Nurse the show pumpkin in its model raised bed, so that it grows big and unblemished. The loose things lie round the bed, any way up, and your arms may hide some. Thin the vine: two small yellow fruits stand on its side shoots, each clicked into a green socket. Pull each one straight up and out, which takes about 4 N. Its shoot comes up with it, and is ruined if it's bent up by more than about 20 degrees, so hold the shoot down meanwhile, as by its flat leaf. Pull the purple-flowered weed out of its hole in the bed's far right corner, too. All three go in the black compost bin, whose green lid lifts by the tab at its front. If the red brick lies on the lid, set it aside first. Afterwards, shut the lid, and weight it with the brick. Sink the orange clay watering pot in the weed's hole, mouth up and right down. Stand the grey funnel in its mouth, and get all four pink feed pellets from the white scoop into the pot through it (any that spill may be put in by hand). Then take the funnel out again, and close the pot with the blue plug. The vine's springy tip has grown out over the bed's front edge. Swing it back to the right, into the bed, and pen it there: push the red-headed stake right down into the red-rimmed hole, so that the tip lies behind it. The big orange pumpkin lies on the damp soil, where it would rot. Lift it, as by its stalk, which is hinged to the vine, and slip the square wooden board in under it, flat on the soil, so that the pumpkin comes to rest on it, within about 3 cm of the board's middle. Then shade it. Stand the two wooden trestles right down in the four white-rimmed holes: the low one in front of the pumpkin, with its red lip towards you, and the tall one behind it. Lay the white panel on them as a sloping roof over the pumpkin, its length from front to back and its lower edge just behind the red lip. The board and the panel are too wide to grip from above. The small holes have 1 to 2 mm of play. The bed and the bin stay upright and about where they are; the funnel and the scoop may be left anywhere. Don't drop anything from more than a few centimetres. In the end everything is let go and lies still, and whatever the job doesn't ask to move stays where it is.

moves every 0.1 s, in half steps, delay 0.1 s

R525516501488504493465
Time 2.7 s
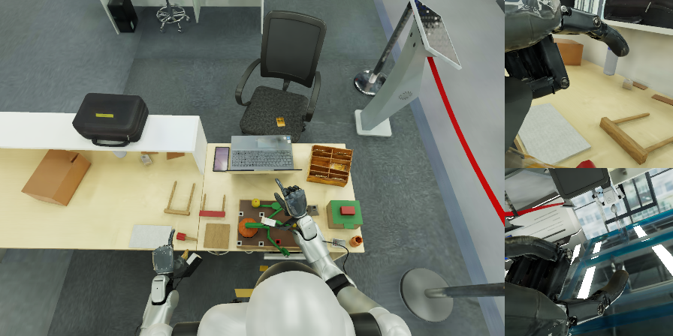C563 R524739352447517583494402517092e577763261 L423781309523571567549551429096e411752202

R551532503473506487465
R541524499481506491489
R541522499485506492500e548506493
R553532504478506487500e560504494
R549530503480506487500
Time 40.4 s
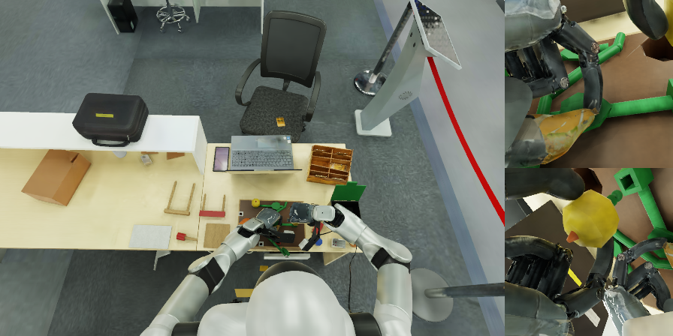C563 R548791335495598520401493508036e618737283 L531805332533593488465500406000e458746273

hold
R509486504499506496490 L495472504500498500540
R516472506500512494490 L488442508501496498540
R517464508502512493490 L487426512505496495540
R536474511502512493490 L479434522505492495525
R555482518502514493490 L475434530504488493513
R563486518502516491490 L473436530506488492500
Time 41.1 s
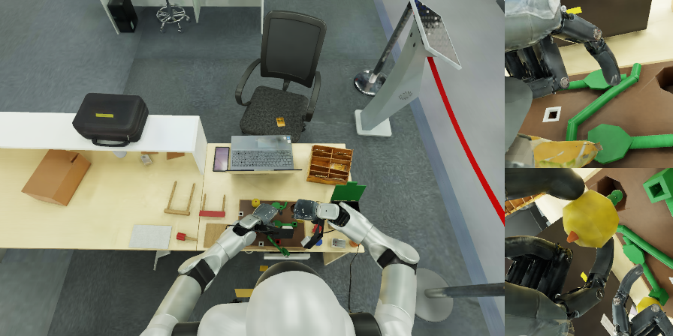C563 R555785337503598520402499518036e623734282 L527792335534593491470502405053e449748273

R563488516502514493490 L470450533506488492500
R566492515500512494490 L464464535507488494500
R571496516500514494490 L460468536507486496500
R543498511501508496490 L477476523505492495500
R544498509501508496490 L475488522505492495500
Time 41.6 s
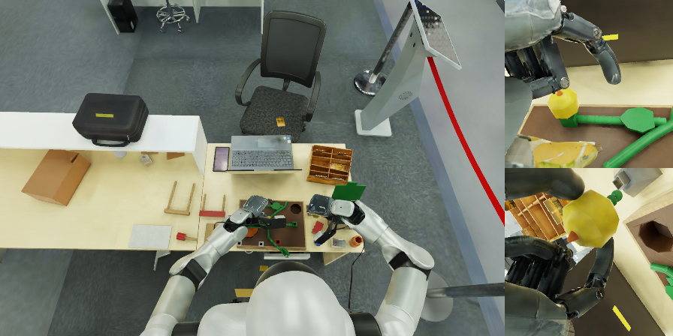C563 R572783341511597520405505529036e630730279 L518783343538593499481507402054e442748274

R558498509499510496490 L464494529507488496500
R574498513498512494490 L453496534509484495500
R544498509501508496490 L472496520505490496500
R543498507501508498490 L474508518505490496500
R558500507501510496490 L468518526507484496500
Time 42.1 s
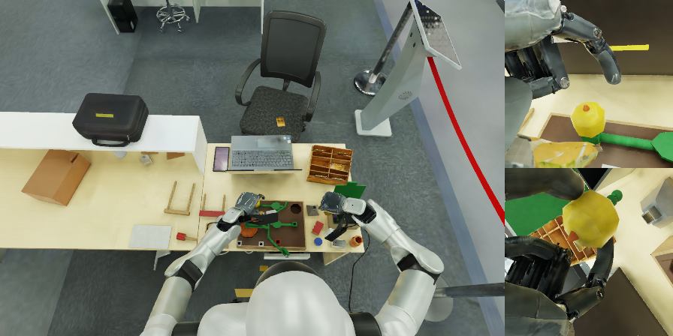C563 R585782343516597519407508537036e635727276 L509783349540591508491512401054e439749273

R575502508498514494490e523478487 L460528528507482496500
R545502504499508496490e513482494 L479514514505490496500
R545504506501510496490 L491518511506488498500
R557508505499512496490 L494528516510484497500
R574510504498516494490 L496538514509482495500
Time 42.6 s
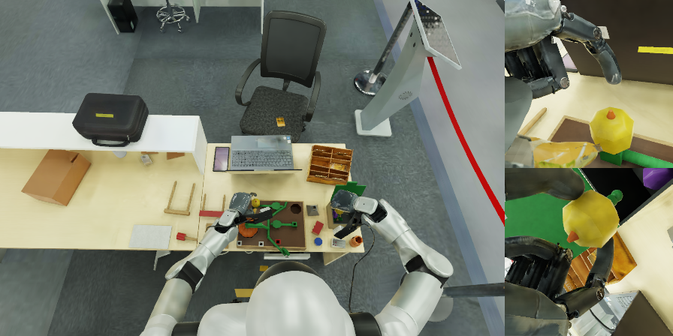C563 R599782345521596517412511545036e639724273 L501790355538590519505519402054e439750271

R561516502498518494490 L504518507505490496500
R550524501498520492490 L510500499
R527548499498514494490 L509490502
R510566499499510496490 L505490503
R499574496 L505490503
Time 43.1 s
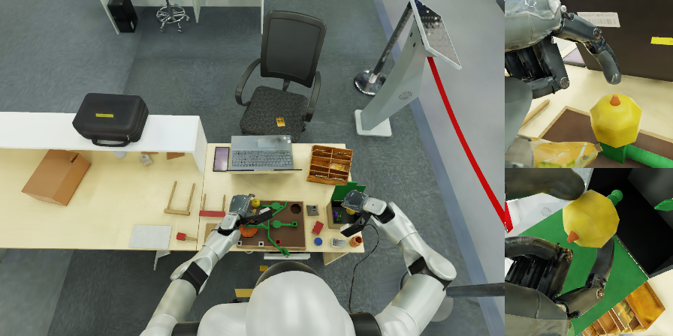C563 R612789346528595512420516558036e640725271 L500795356538590524511521403054e443751270

R496566495 L505490503
R496554495 L505492503e494494508
R497538497 L504494501e494494508
R499532498 L497496503
R499530498
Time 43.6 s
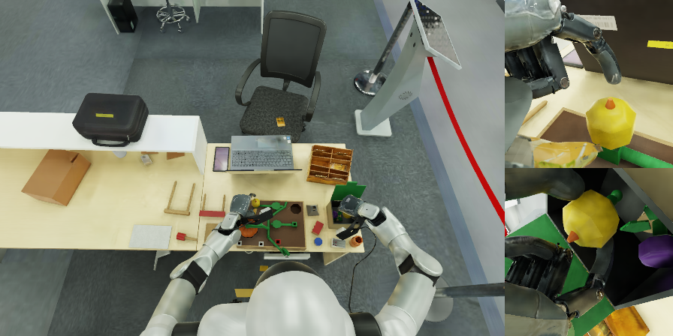C563 R612802346529595512421517559036e635731273 L501794356539589524511522403055e443751271

R497528497
R497522497
R497518497
R497516497
R497516497
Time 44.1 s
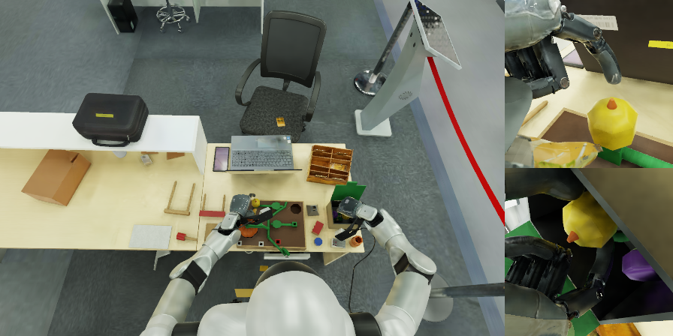C563 R612807346529595512421517559036e632733274 L501794356538589524511522403055e442750271

R498514499
R498514499
R497512497
R498510494
R496508495
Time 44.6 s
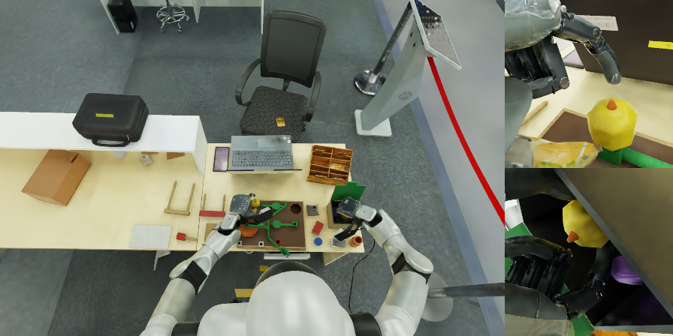C563 R612809346529595512421516560036e631734275 L501794356539589524511522403055e442750271

R496508495
R496508495
R496508495
R496508493
R496508493
R498508492
R498508492
R498508492
R498508492
R498508494
R498508494
R496508493498498501517
R496508493498498501517
R496508493498498499514
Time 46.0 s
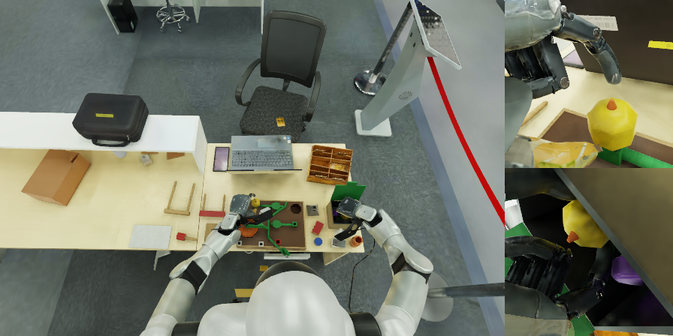C563 R612809346528595512421516559039e631734275 L501794356539589524511522403055e442750271

R498508494498500499505
R498508494
R498506494
R498506494
R490470494
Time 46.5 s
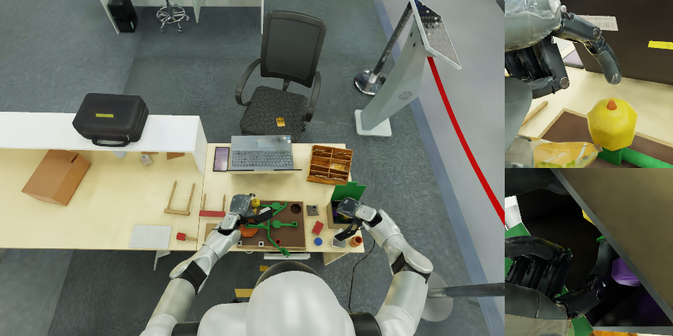C563 R612809346528595512421516559044e631734274 L501794356539589524511522403055e442750271

R482436495
R480416502501504504500
R483414505500510506500
R473432508495518512500
R463448510494526514500
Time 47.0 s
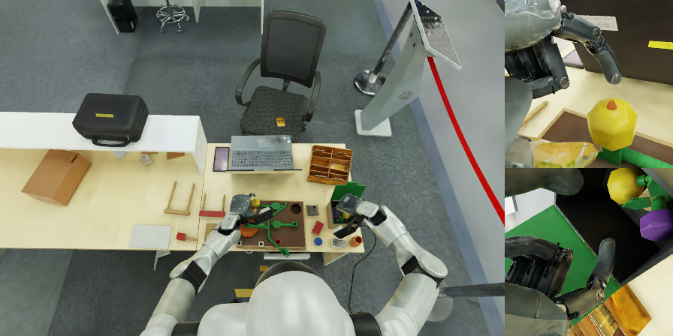C563 R608796344527596508423517561044e637728272 L501794356539589524511522403055e442750271

R447462513492528515500
R435468514492528517500
R453480511497516511500
R453486511496514509500
R439488511493520510500
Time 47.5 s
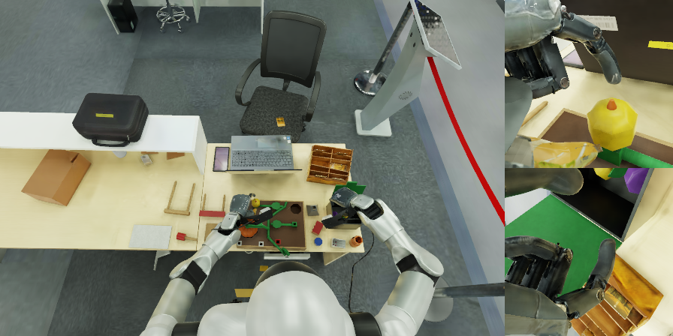C563 R596786347515599495439513578044e634730275 L501794356539589524511522403055e442750271

R435486512495516512500
R437490511495516512500
R431494513493520512500
R427496514493520512500
R427498514493518510500
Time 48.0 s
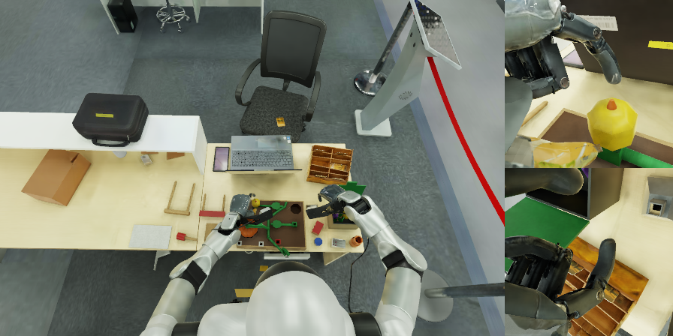C563 R580784350503599488452512587044e625735280 L501794356539589524511522403055e442750271

R427502514493518510500
R425502513493518512500e435534512
R454502507496512507500e457524504
R452506505496512507500
R443510512494518510500
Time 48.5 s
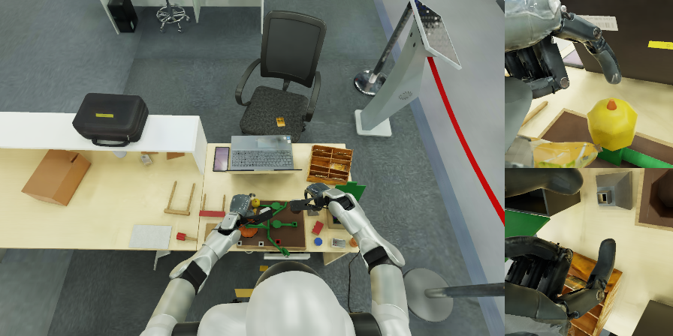C563 R564785353493598482465514593044e611741284 L501794356539589524511522403055e442750271

R424510511493518512500
R454506507494512508500
R454508507494512508500
R443514512494518510500
R428514510493518512500e423514501
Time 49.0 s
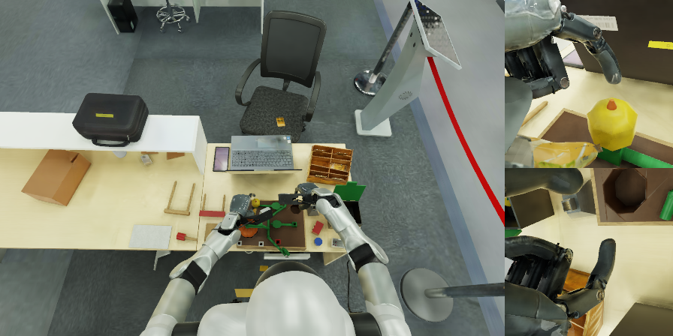C563 R551787356483596479478517596044e599744286 L501794356539589524511522403055e442750271

R432520509491522513500e420512497
R429526505490524515500
R443522503491518511500
R453522503493516510500
R460520505494518510500
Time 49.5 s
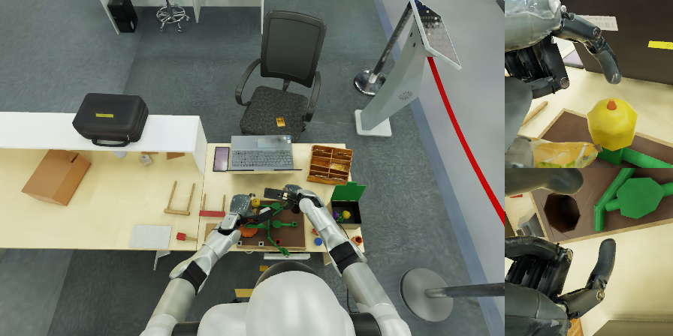C563 R535793357468592476493523597044e582745286 L501794356539589524511522403055e442750271

R465520501492516508500
R474512503494512508500
R482510501496512507500
R485512500497512505500
R489512499495510505500
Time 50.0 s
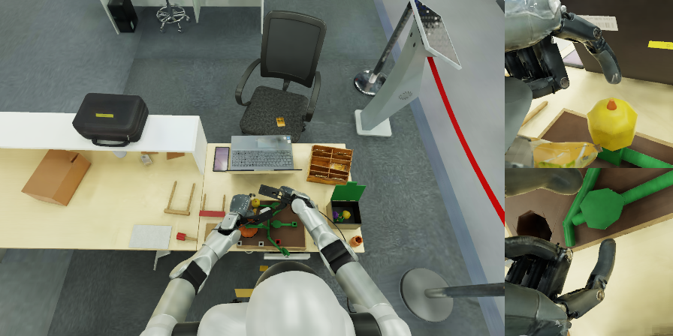C563 R528798358459588477504527596044e574743287 L501794356539589524511522403055e442750271

R491512498495508505500
R492510500497508505500
R489508499497506505500
R491506498497506505500
R494504502499506502500
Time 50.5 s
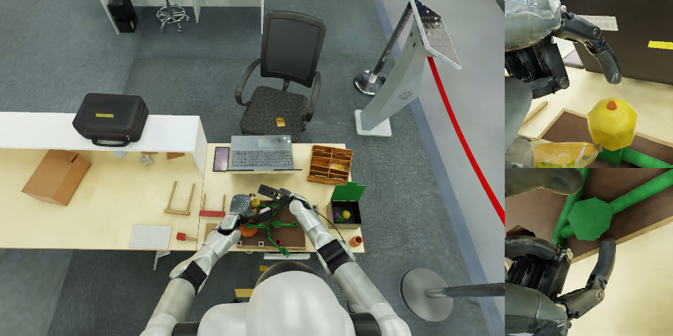C563 R526801357454585476510531595044e572743286 L501794356539589524511522403055e442750271

hold
hold
R499496502
hold
hold
R500498500500500500460 L505516505500498500500
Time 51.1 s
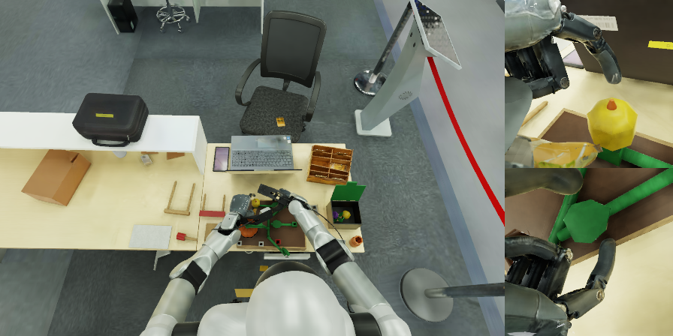C563 R525802357453585477511532594044e571742287 L501794356539589524511522403055e443750271

R500498500500500500460 L508528508502496501500
R500500500500500500481 L512528507
R499510496 L511512503
R496516495 L507500502
R495516495 L502498501
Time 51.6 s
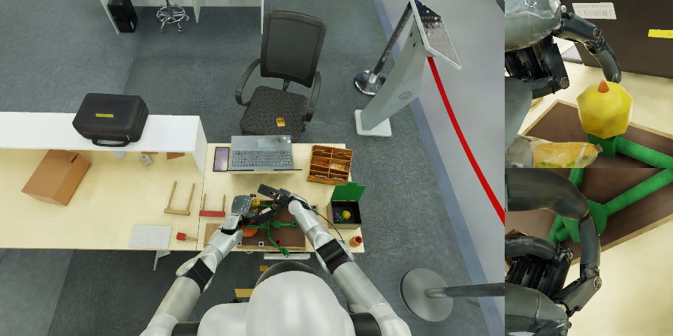C563 R525802357452585477512532594000e570742287 L502799357537589526513523403055e448749272

R495512497
R498508499
R499508496
R501508496
R502510493
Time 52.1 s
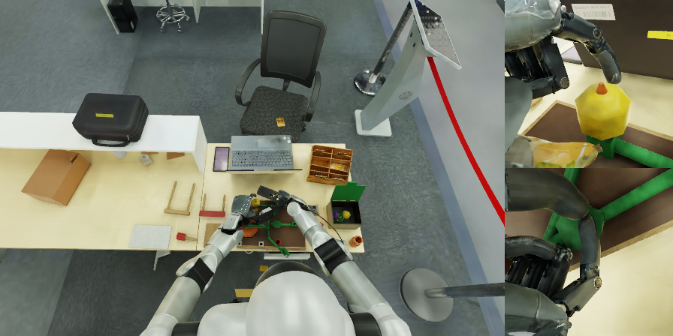C563 R524805356452585477512532594000e569741287 L502799357537589526513523403055e448749272

R503508495
R503504497
hold
hold
hold
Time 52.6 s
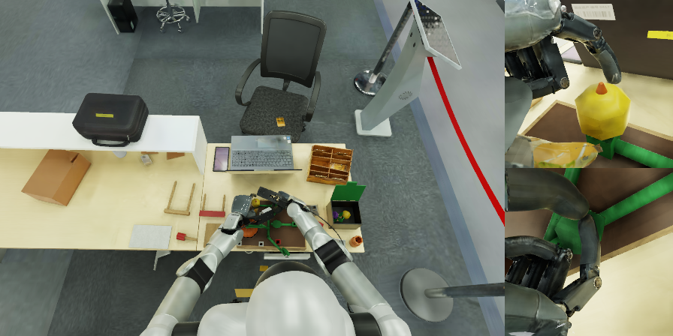C563 R524806355452585477511532594000e569742286 L502799357538589526513523403055e448749272

hold
L500500500500500500460
L500500500500500500460
L500500500500500500465
L500500500500500500465
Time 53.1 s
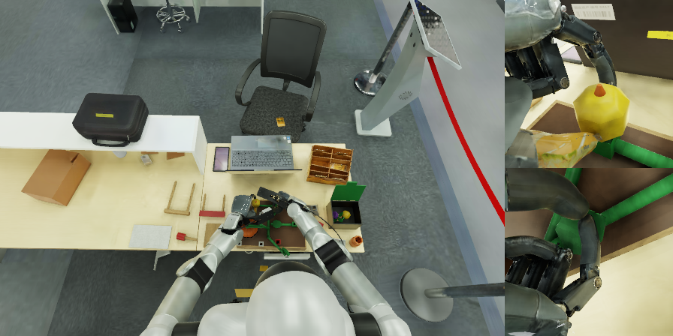C563 R524806355452585477511532594000e569742286 L502799357538589526513523403039e448749272

L500500500500500500465
L500488500
L500478500
L498472501
L498472499
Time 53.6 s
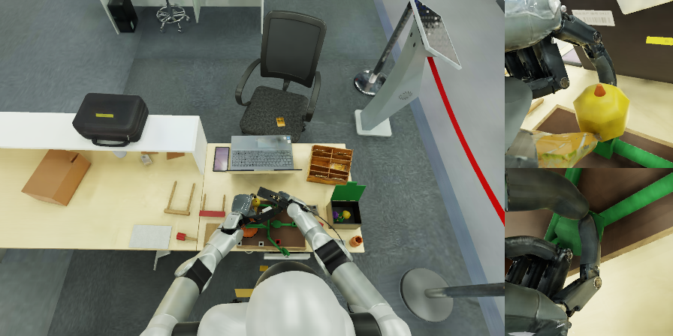C563 R524806355452585477511532594000e569742286 L503796357538589525513522403039e446749272

L496470501
R501504498 L495468504
R503506497 L497476505
R505510496 L497486505
R507510496 L497490505
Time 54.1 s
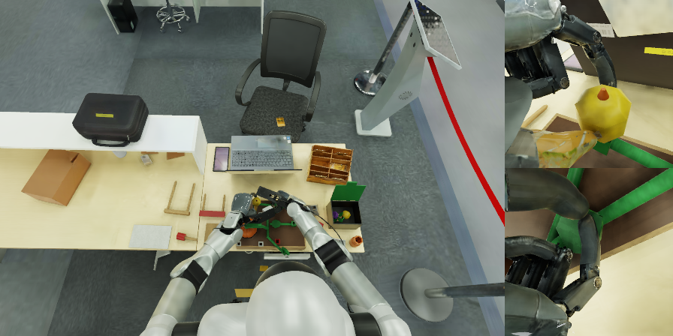C563 R523805356451585478510531595000e569742286 L503791356537590524512521403037e443750271

R507510496 L498490507
R507510496 L498490507
R507510496 L498490507
R507510496 L498490507
R507510496 L498490507
R507510496 L498490507
R507510496 L498490507
R507510496 L498490507
R507510496 L498490507
R507510496 L498490507
R507510496 L497502505
R507510496 L497514505
R507510496 L500518506
R503506497 L501516504
